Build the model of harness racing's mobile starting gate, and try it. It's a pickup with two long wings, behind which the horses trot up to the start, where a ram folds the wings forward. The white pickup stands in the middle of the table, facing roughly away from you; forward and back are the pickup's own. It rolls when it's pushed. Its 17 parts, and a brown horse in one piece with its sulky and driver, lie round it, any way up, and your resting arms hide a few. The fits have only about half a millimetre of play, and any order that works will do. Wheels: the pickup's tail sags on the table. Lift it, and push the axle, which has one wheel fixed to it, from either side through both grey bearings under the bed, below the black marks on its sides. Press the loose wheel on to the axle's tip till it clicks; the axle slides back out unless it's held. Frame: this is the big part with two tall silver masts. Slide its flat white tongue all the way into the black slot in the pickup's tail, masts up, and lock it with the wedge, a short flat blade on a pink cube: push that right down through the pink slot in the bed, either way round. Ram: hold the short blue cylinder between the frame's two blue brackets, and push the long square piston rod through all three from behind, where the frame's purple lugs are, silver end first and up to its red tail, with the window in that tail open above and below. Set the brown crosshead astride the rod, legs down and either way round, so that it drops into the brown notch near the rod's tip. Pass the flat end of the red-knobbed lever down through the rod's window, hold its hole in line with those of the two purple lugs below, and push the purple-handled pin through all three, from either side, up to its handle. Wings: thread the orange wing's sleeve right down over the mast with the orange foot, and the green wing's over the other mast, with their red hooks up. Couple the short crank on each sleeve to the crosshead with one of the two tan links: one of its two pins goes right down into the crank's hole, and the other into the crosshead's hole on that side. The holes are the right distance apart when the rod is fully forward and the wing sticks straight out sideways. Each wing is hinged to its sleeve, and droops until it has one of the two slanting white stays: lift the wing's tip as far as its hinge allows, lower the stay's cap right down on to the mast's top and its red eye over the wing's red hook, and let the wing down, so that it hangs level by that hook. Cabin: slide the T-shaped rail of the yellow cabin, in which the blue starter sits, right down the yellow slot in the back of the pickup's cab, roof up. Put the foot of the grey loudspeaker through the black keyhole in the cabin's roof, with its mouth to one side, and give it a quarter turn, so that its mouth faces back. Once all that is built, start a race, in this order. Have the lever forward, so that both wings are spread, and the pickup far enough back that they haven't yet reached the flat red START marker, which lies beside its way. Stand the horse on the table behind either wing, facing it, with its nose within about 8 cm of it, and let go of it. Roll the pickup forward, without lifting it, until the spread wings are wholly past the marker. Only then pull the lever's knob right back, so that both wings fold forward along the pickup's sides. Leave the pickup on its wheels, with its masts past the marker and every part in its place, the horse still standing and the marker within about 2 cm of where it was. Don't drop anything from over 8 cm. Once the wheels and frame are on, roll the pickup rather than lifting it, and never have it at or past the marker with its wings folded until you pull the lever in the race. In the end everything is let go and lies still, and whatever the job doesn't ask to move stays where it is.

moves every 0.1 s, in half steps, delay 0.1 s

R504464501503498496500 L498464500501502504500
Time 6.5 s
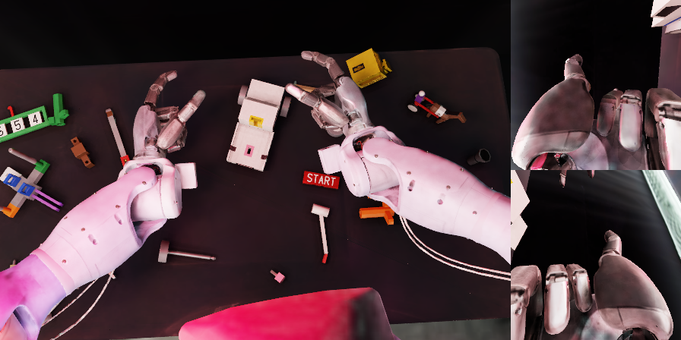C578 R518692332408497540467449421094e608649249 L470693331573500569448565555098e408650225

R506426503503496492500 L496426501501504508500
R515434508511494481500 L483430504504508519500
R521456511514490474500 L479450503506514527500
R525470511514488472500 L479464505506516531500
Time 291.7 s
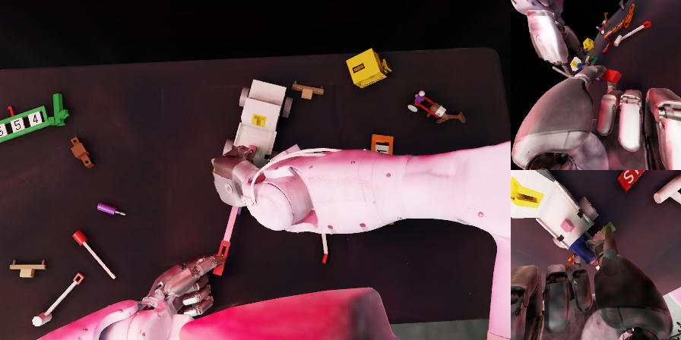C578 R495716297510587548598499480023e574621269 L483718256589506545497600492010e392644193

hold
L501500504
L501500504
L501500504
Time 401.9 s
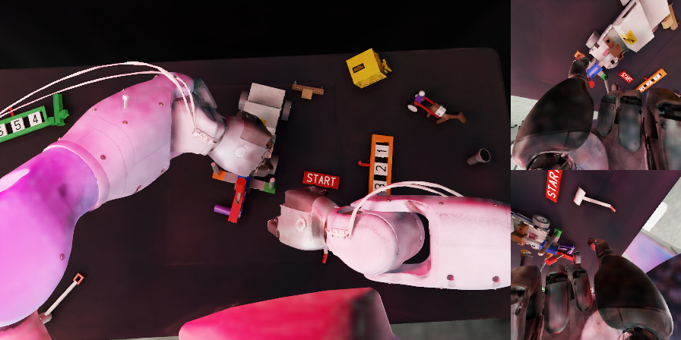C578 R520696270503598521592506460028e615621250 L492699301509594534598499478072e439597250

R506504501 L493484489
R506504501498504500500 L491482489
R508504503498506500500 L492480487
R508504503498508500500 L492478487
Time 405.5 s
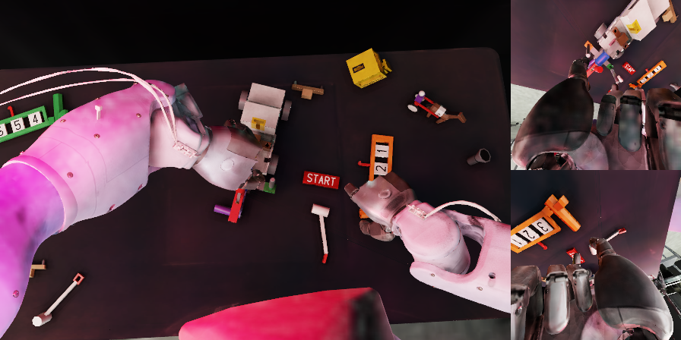C578 R554716276501600502526502404035e630629228 L488689294509594534598498479072e436586244

R512510502498510500500
R510508501500508502500
R508508501500506502500
R508508501498506500500
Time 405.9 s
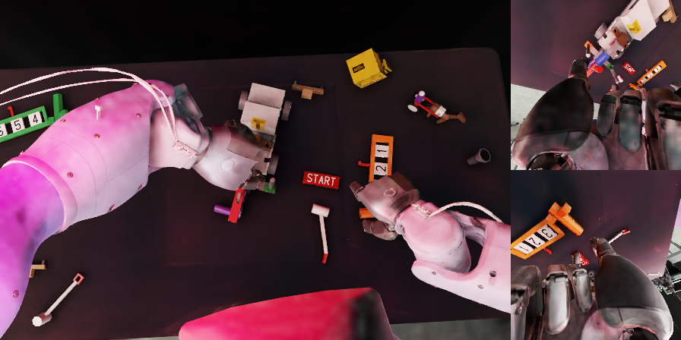C578 R556718277500600502520501402035e630630228 L488689294509594534598498479072e436586244

R506508501
R506508501500504500500
R506506501500504502500
R506506501498504500500
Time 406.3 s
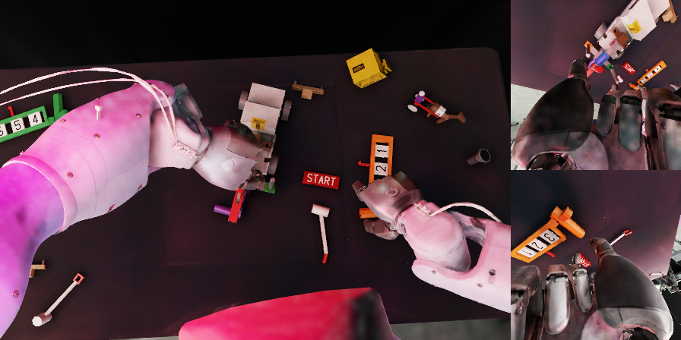C578 R557720277500600501517501402035e630630228 L488689294509594534598498479072e436586244

R504504501
R504506501500504500500
R504506501
R504506499
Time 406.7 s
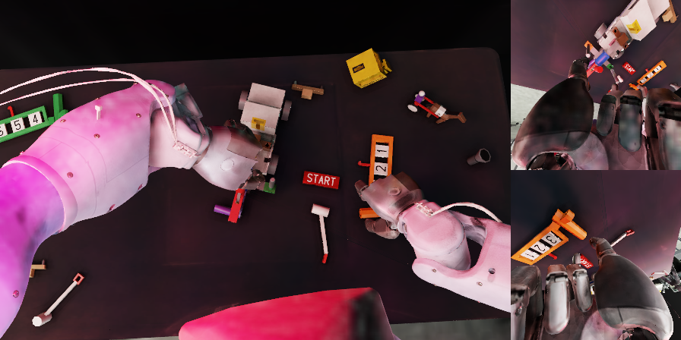C578 R558721277500600501515500401035e630630228 L488689294509594534598498479072e436586244

R504508499500502500500
R504508501500504500500
R504506501e501510494
R504506501498502502500e501510492
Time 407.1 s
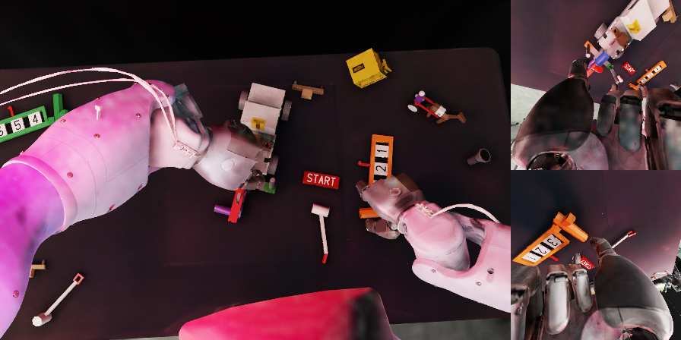C578 R559722277500600501513501401035e630631228 L488689294509594534598498479072e436586244

R504508501
R502504500
hold
hold
